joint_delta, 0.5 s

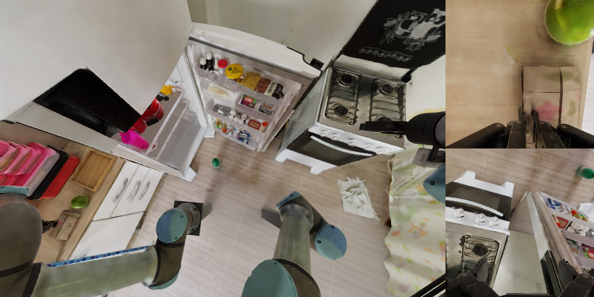R joints 44 -126 111 -96 -71 -40, 376 -373 410, 46 0 -89, 3 100 2, 87. L joints 176 -53 83 -117 -90 -82, -87 991 45, -1 -6 -100, -20 -98 6, 9. Camera 126 82 850, 31 7 -95, 9 -100 -4

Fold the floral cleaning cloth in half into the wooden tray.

L502485506503497502491
